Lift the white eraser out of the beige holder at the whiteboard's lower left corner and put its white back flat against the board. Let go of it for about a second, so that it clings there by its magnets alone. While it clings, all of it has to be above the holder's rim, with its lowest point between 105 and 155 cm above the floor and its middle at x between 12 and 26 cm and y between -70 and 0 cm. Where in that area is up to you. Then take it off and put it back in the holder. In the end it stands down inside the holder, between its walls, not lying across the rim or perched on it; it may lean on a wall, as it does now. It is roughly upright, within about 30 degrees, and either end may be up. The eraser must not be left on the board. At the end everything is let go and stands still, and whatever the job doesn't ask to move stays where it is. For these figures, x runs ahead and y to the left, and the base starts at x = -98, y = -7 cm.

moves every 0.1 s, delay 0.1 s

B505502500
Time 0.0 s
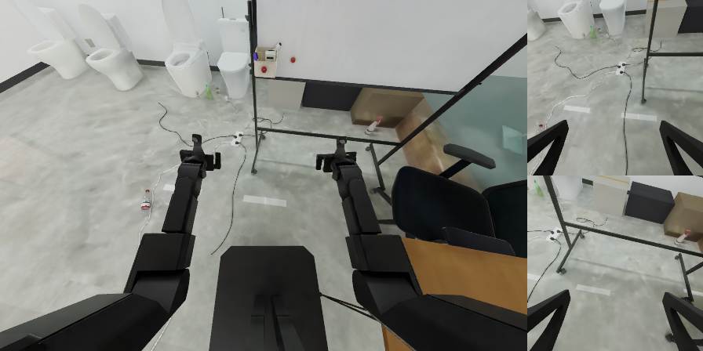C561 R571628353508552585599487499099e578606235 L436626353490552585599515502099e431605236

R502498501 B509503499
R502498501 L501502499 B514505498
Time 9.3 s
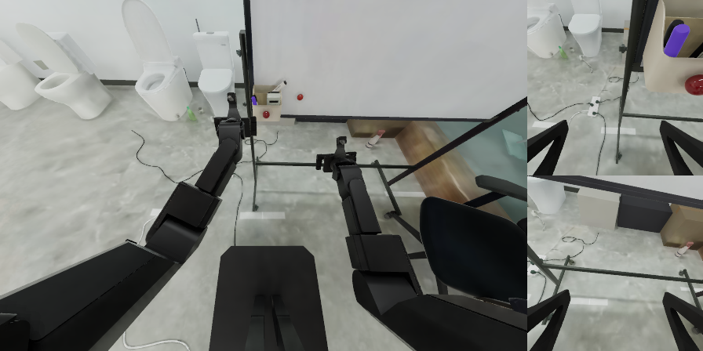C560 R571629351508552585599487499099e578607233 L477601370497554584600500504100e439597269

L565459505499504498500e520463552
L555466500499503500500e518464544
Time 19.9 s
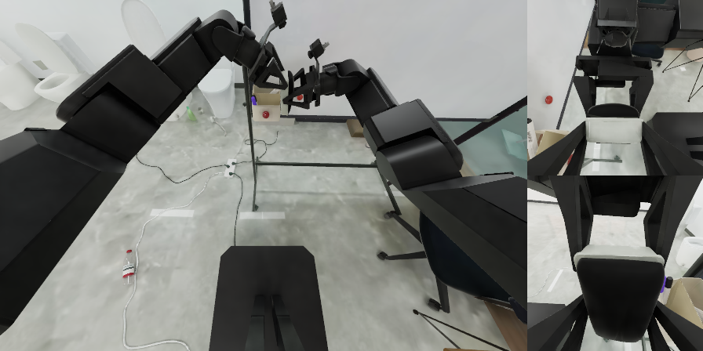C560 R514567354405530501500496600055e588562290 L515557353582557500499500400054e425541301

R501501499500500500495
R501501500500501500495
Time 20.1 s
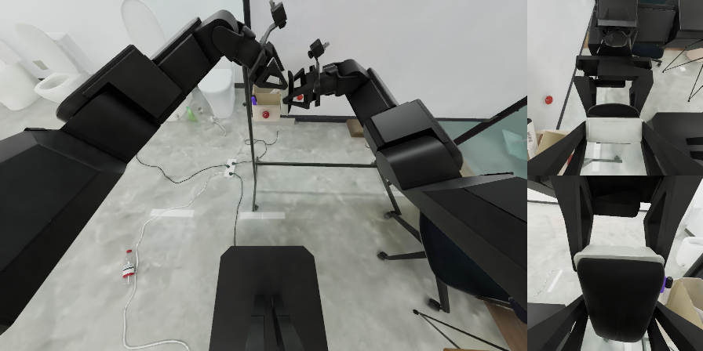C560 R514567354405530501500496600054e588562290 L515557353582557500499500400054e425541301

R501501500500500500506 L499500500500500500532
L499500500500500500532
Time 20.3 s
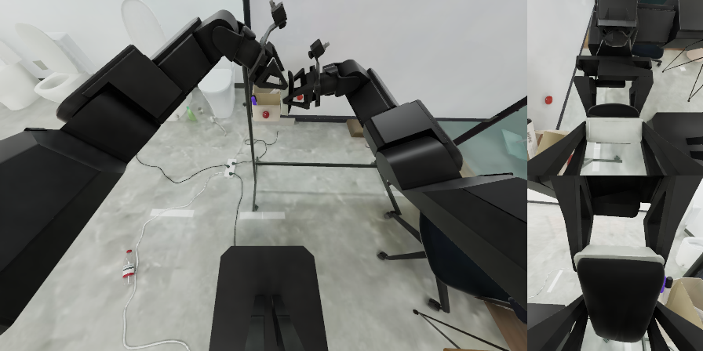C560 R514567353405530501500496600054e589562290 L515557353582557499499500400059e425541301

L499499500500500500522
hold
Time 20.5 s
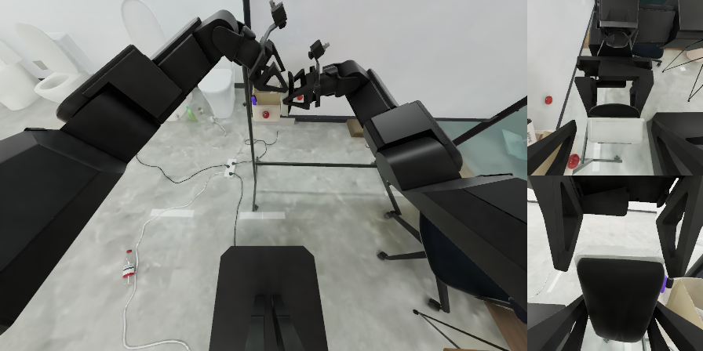C560 R514567353404530501500496600054e589563290 L515557353582557499499500400083e425541301

Re506493501 L490493500
Re507491502 L481487500
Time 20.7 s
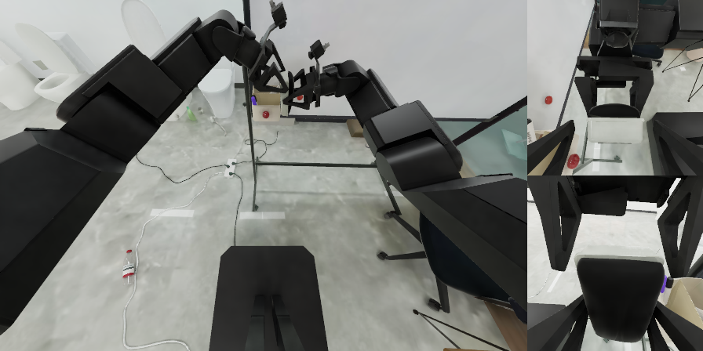C560 R514567353404528501500496600054e589562290 L515556353582557499499500400085e425541301

R503502502500503497500 L468484503501498500500
R501494505501506500500 L461484505502496500500
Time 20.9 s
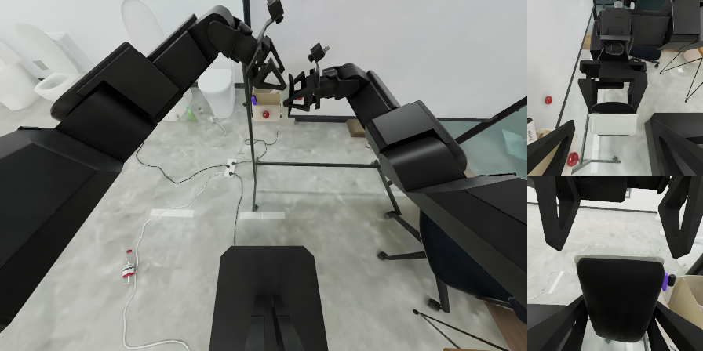C560 R515569354405530502502497600054e590562289 L512554353583556499499499400085e422540300

R498492501502504501500 L467489503502497500500
R500492502502506502500 L469495504501495499500
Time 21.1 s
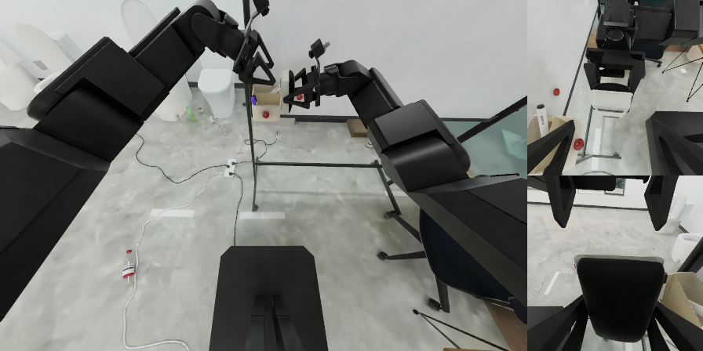C560 R515567355405530507506496600054e591562289 L505552354582557501502500400085e418538299

R502494505501510503500 L467498506501492497500
R502493504502510503500 L463502506501491497500
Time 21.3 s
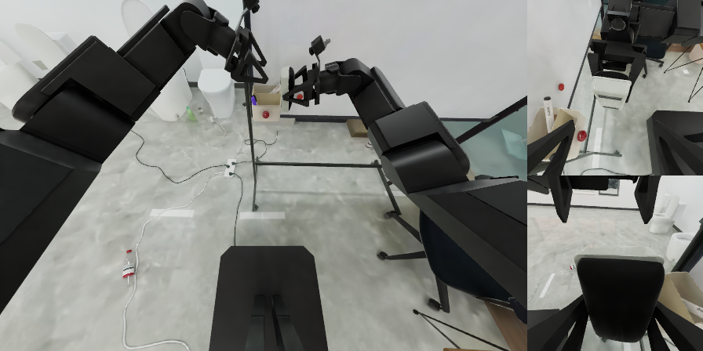C560 R515566357405530513512496599054e592564288 L500550355583555504505500400085e414538297

R501491504502511502500e509509488 L461512506501490498500
R501488507502513502500e508509489 L463516506501490497500
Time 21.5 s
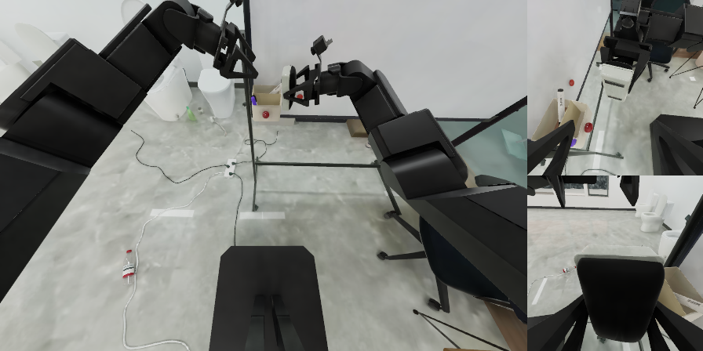C560 R516565359407529521521497598054e593566285 L493550357584553510512501401085e409539294

R501489504504511501500 L466513505500491497500
R499489503503510503500 L463513507500490497500
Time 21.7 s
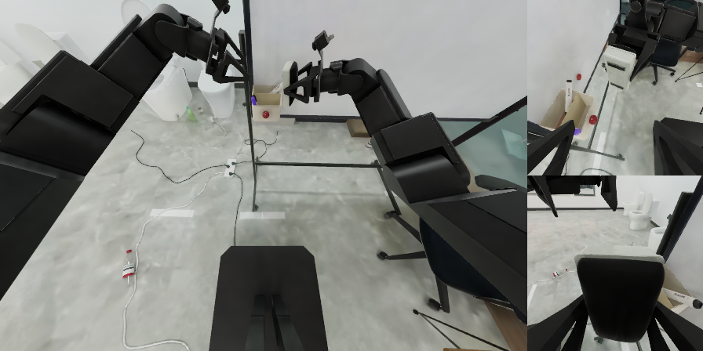C560 R517564361409529530531496595054e594568283 L487552358585550516518501402085e405542290

R499488505503511503500 L463512508501489497500
R498488505504511503500 L464514506500489498500
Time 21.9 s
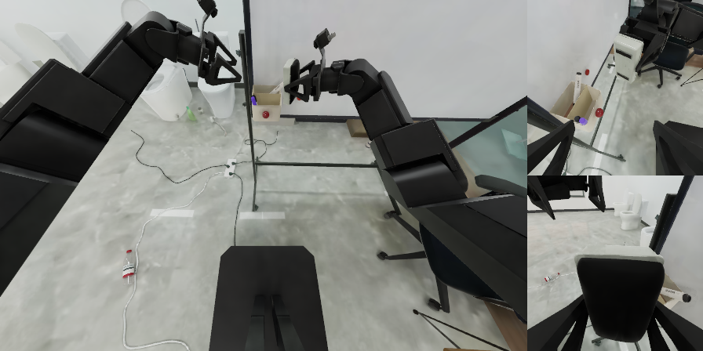C560 R518563363412529538539496592054e594570281 L480553360585547522525501403085e401543287

R497486506504513504500 L463515506500490498500
R497486508503516503500 L463513506501490497500
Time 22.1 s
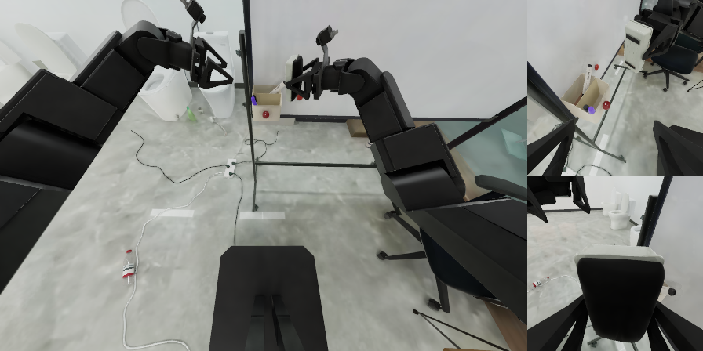C560 R521562366417528548549496587054e594573279 L474555362584546529532501405085e398545284

R491486501503509504500 L472511504500492498500
R490483501505508504500 L477511503499494500500
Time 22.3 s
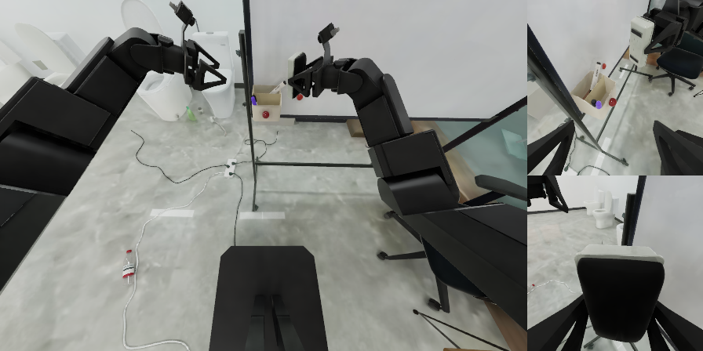C560 R522561368423528557559496581054e593575278 L468556363584543534537501407085e396547281

R497484509504515503500 L481509503500495499500
R496482509504517504500 L484508503500496500500
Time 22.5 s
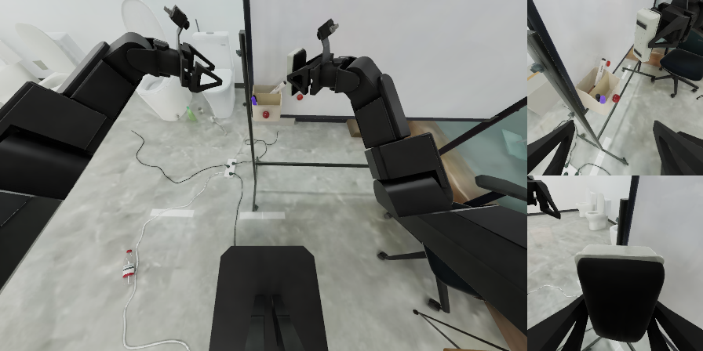C560 R523559370429527565566495575054e591577277 L466557364583542536539501408085e394547280

R492481507505517504500 L487510501499497501500
R493480508505517504500 L492508501
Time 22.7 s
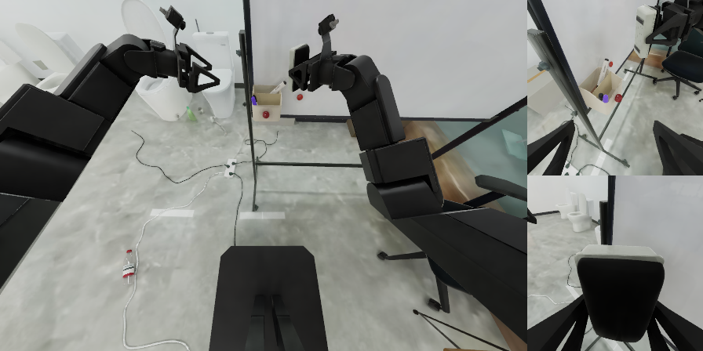C560 R524557373439527575577496564054e587580277 L464557364583541538541501409085e394548279

R494480508505516504500 L494507500
R495481509505516504500 L494507500
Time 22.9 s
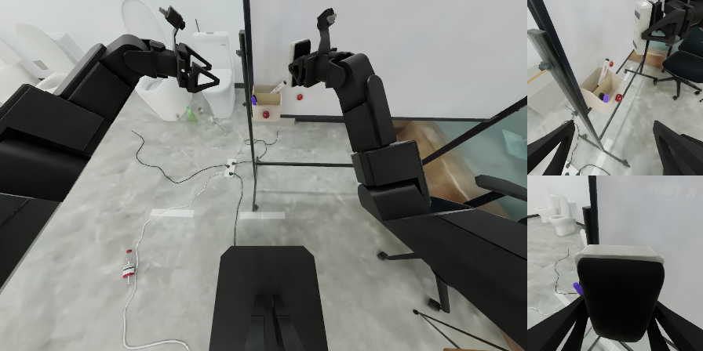C560 R525555376450525583585496553054e583581277 L464557364583541538541501409085e394548279

R495482509505517504500 L494507500
R494482510505517503500 L495505500
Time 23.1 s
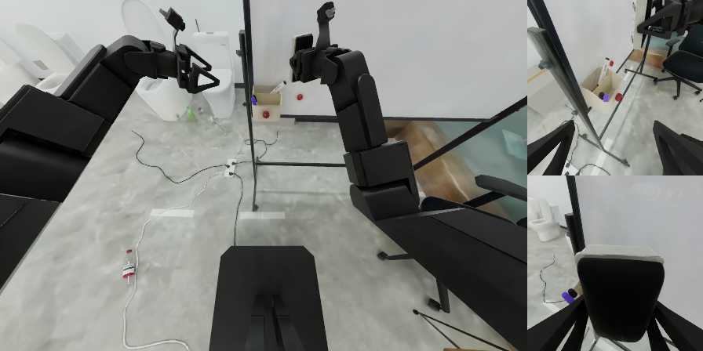C560 R527553379462524589592496540054e578583278 L464558364583541538541501409085e394548279

R493481510505516503500 L495503501
R493480511505517503500 L497502500
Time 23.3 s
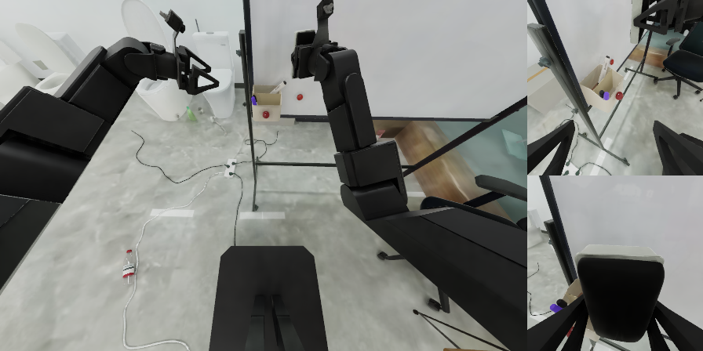C560 R528551381475522594596498527054e572583279 L463559364583542538542501409085e393548278

R493482513504517502500 L498501500
R490480518504515501500
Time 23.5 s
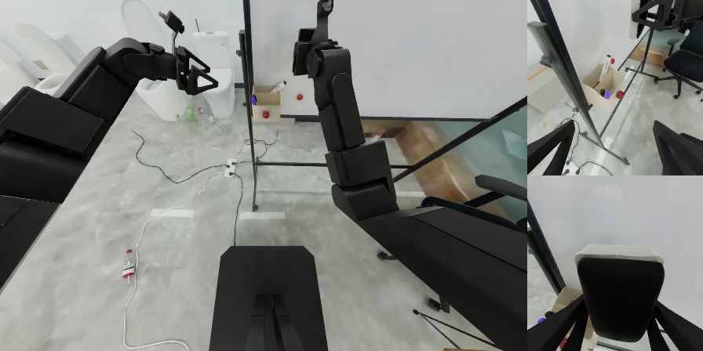C560 R530550383488522597599500512054e566583280 L462559364582542539542500409085e393548278

R491479522505514500500
R491485526504507500500
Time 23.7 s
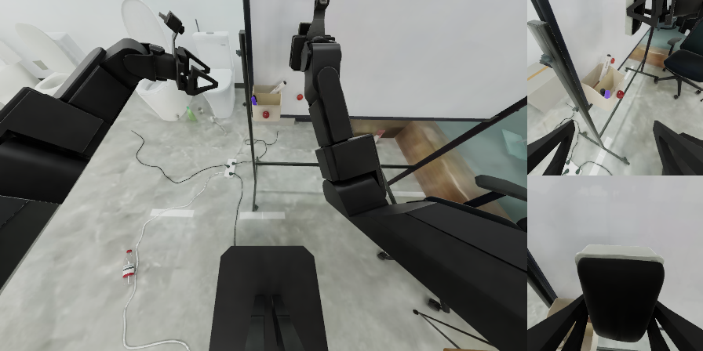C560 R531548386500521598600501500054e561581283 L462559364582542539542500409085e393548278

R490490526503501499500e498476520
R496492524503501499500e505477518
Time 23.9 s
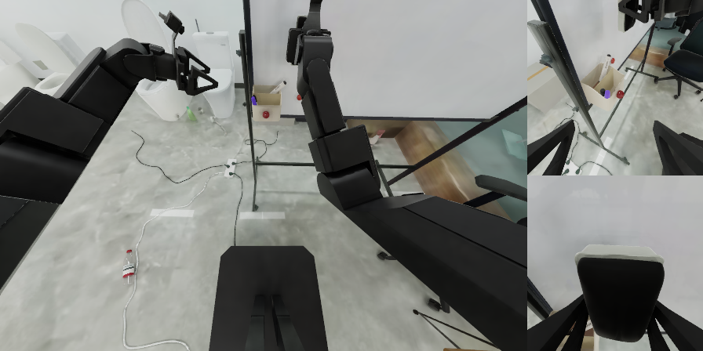C560 R529547391504521598600503496054e558578286 L462559364582542539542500409085e393548278

R495490517504500496500
R500491514503500497500
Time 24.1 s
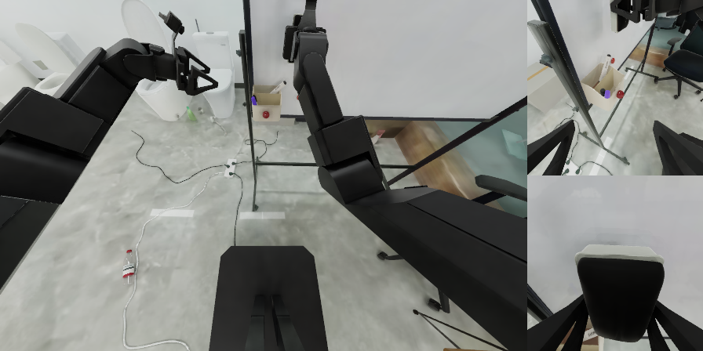C560 R527547395503521598600503496054e558575289 L462559364582542539542500409085e393548278

R500492513503500498500
R500489513504501498500
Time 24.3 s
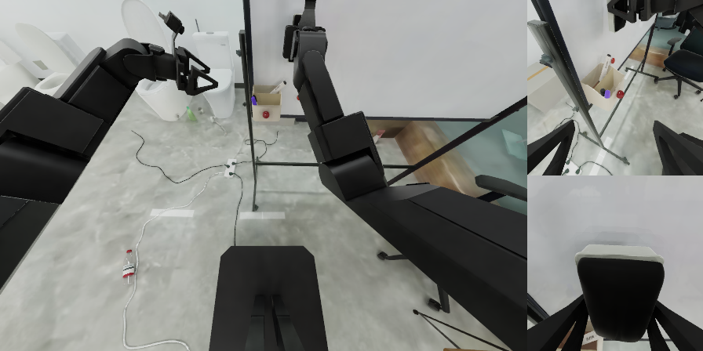C560 R528548397503522597600503496054e558573290 L462559364582542539542500409085e393548278

R499487511505500498500
R498488509504500498500e507486509
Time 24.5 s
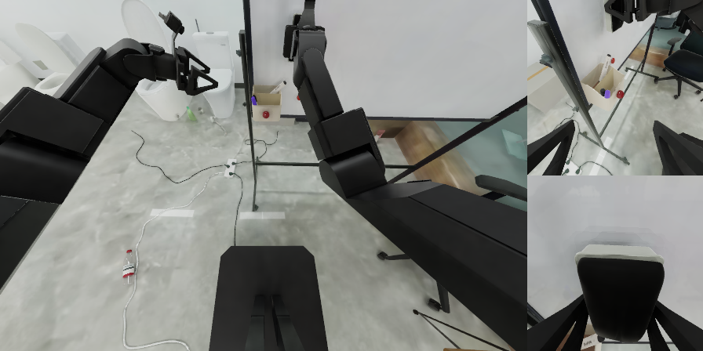C560 R528548399504522598600502496054e558572291 L462559364582542539542500409085e393548278

R498489509504500499500e508485510
R499486510505500496500
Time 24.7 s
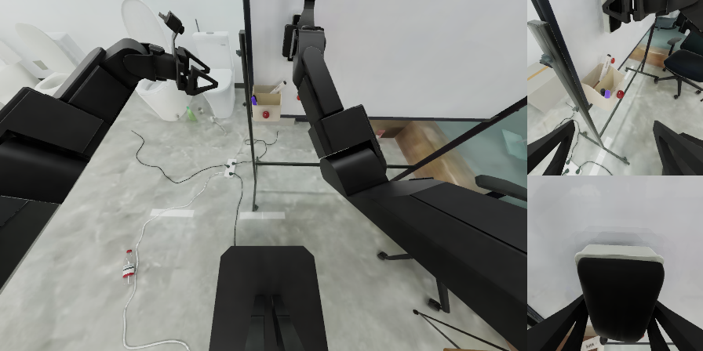C560 R527548400503522597600504496054e558570292 L462559364582542539542500409085e393548278

R501487509504500497500
R499489506504500498500
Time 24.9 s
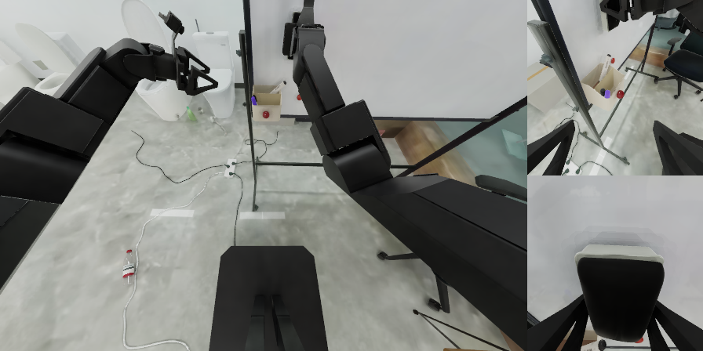C560 R528547402503522597600503496054e559568293 L462559364582542539542500409085e393548278

R499489503504500498500
R498488502504500498500
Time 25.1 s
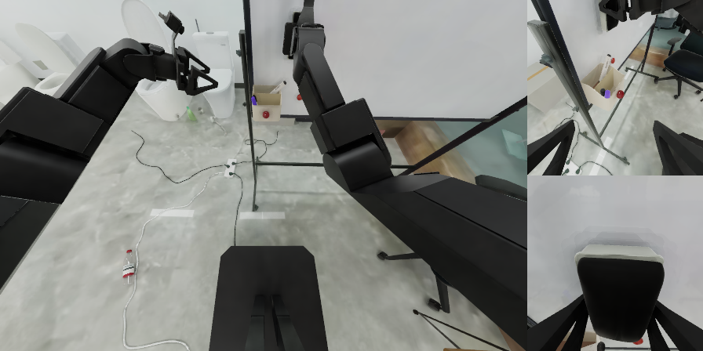C560 R528548402503522597600502496054e559568294 L462559364582542539542500409085e393548278

R499487502505500498500
R498487502505500498500
R498488502505500498500
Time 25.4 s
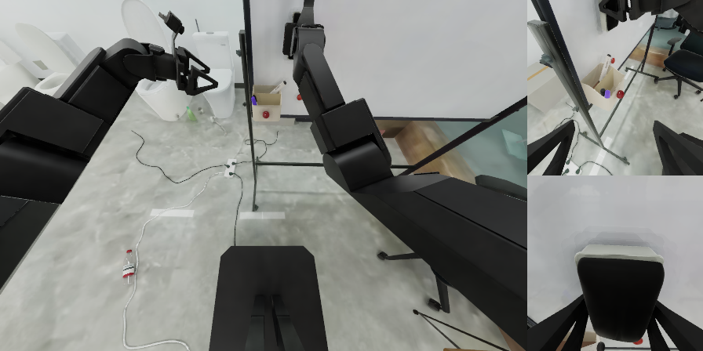C560 R528547402503522598600502496054e559568294 L462559364582542539542500409085e393548278

R499490501503500498500
R500495500
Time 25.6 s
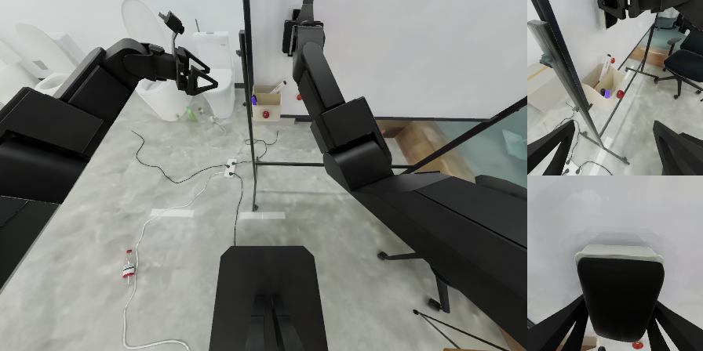C560 R527546403503519598600501496054e559567294 L462559364582542539542500409085e393548278

R500497500
hold
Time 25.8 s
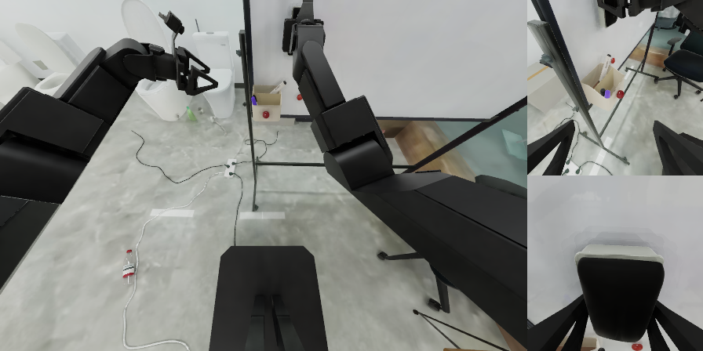C560 R527545403503519598600501496054e560567295 L462559364582542539542500409085e393548278

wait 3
R500499503500500500490
R500499505
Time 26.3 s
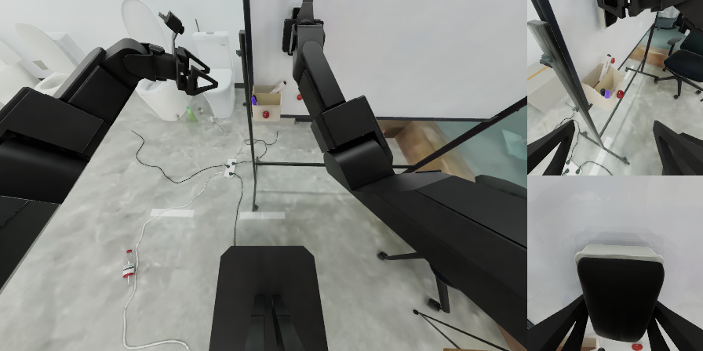C560 R527545403503519598600501496054e560567295 L462559364582542539542500409085e393548278

R500500504
R500500502
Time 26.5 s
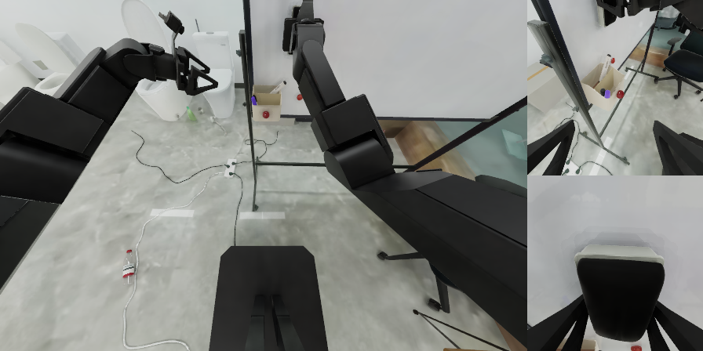C560 R527545403504518598600500496054e560566295 L462559364582542539542500409085e393548278

R500500501500500501532
R500500501500500501532
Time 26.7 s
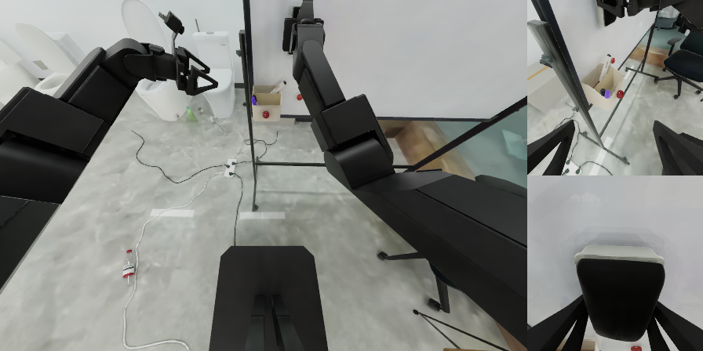C560 R528545404504518598600500496058e560566295 L462559364582542539542500409085e393548278

R499500500500500501523
R499502499499500501506e505497502
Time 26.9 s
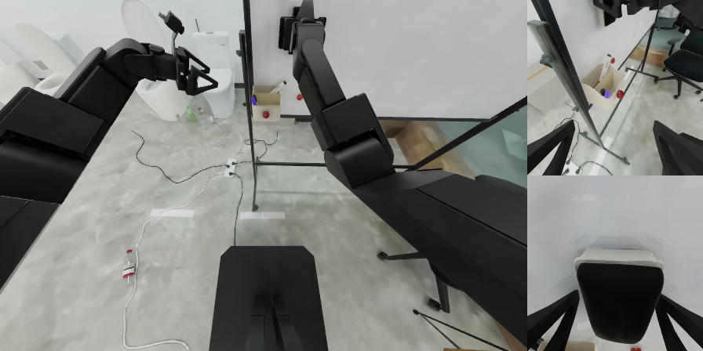C560 R528544404504518598600500496082e560566295 L462559364582542539542500409085e393548278

R500496497e507494503
R500487495499500498500
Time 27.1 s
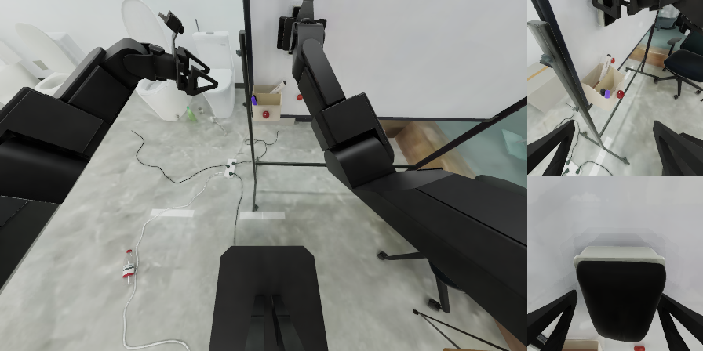C560 R527545404503519598600502496085e560565295 L462559364582542539542500409085e393548278

R503480495499500500500
R500473495500500501500
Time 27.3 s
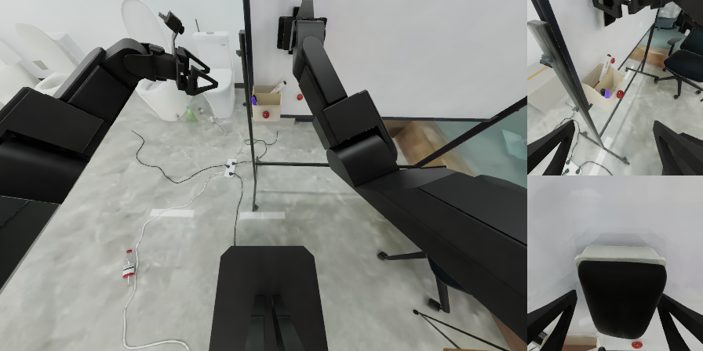C560 R527544403504522597600501496085e561564296 L462559364582542539542500409085e393548278

R500475497500500501500
R500478499500500501500
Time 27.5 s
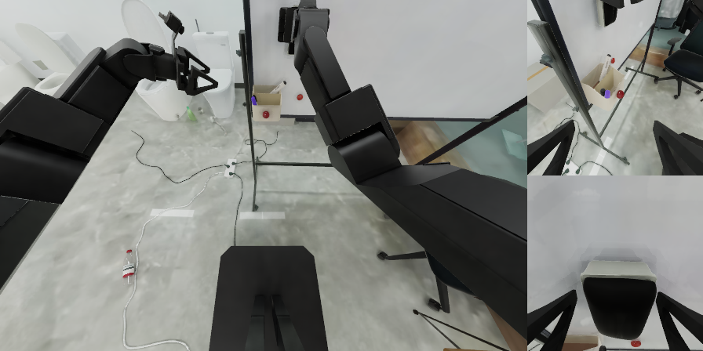C560 R527540403503523597600502496085e561562297 L462559364582542539542500409085e393548278

R500488499
R500494499
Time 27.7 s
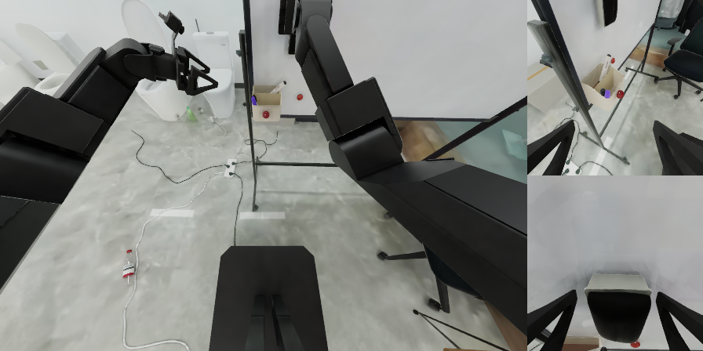C560 R527536403503524597600502496085e561560298 L462559364582542539542500409085e393548278

hold
hold
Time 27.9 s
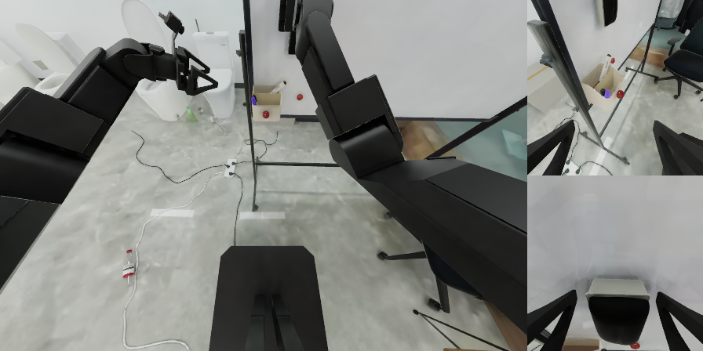C560 R527535403503523597600502496085e561560299 L462559364582542539542500409085e393548278

R500500498500500500460
R500500498500500500460
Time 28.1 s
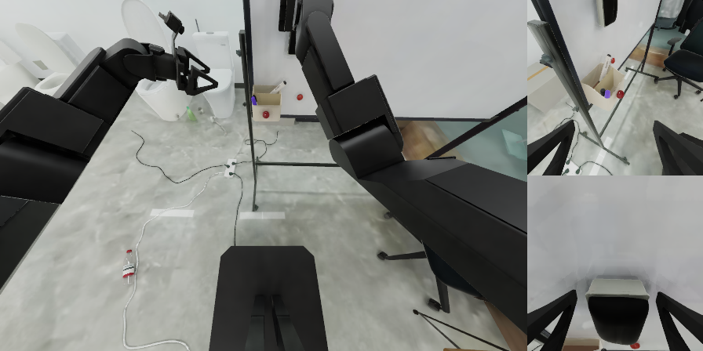C560 R527535403504523597600502496078e561560299 L462559364582542539542500409085e393548278

R500501499500500500460
R500501500500500500460
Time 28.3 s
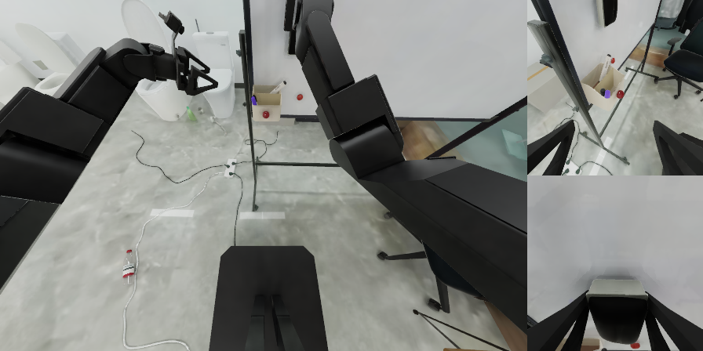C560 R527535402504523597600502496055e561560299 L462559364582542539542500409085e393548278

R500501500500500500460
R500501500500500500460
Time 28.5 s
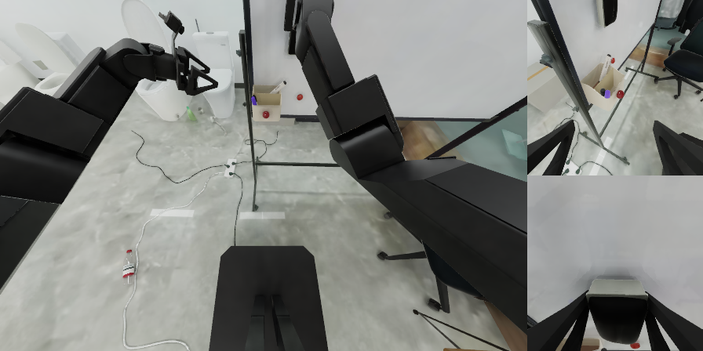C560 R527535402504523597600502496055e561560299 L462559364582542539542500409085e393548278

R500500492
R500500484
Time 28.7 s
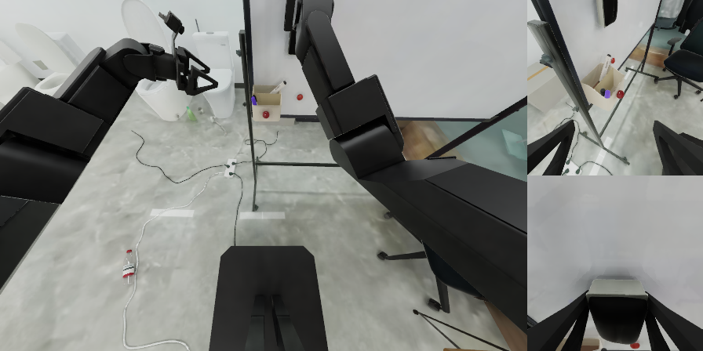C560 R527535402504523597600502496055e562560298 L462559364582542539542500409085e393548278

R496500472e511514491
R493506465e511519488
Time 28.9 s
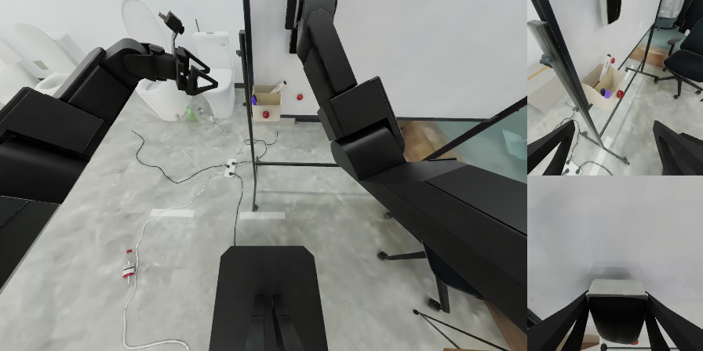C560 R528533398504523597600503495055e563561298 L462559364582542539542500409085e393548278

R493504474
R484509485
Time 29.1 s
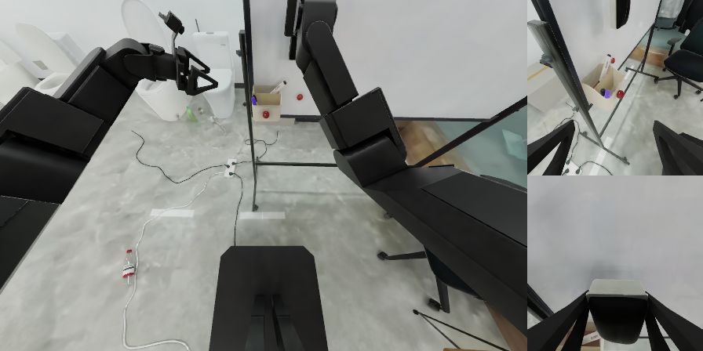C560 R527535392504524597600502495055e565564296 L462559364582542539542500409085e393548278

R477518490502499500490
R470529489501499500490
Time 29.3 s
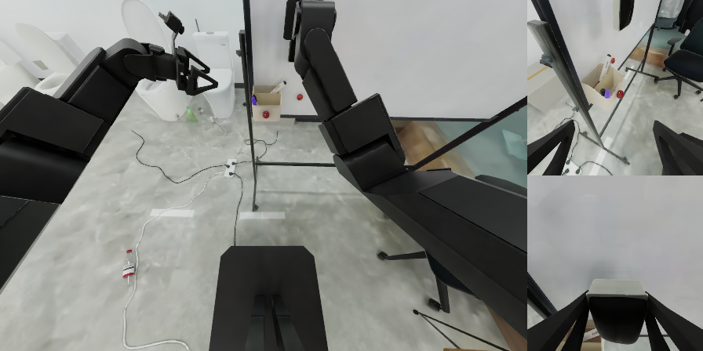C560 R526536390505521598600502494055e565566294 L462559364582542539542500409085e393548278

R473525491
R472521493500498500490
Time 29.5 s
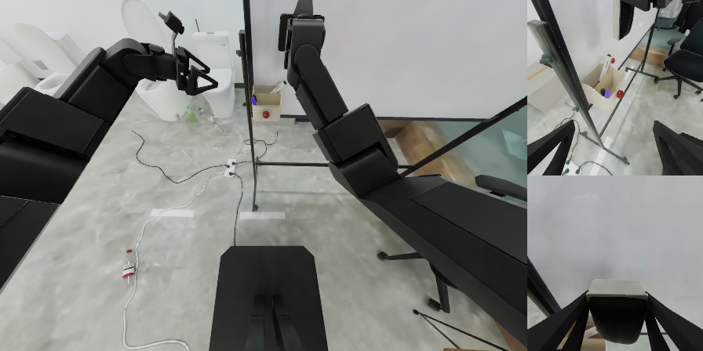C560 R522542388505521598600501495055e562569293 L462559364582542539542500409085e393548278

R475521495
R468529493501499499490e483508495
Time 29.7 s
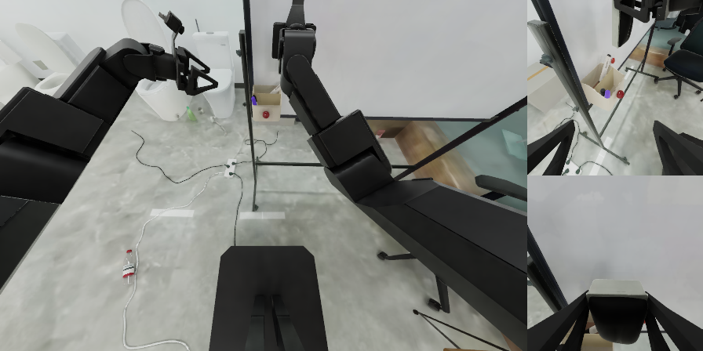C560 R518543387505519598600501495055e560571291 L462559364582542539542500409085e393548278

R473530494e489506496
R482532496497499499490
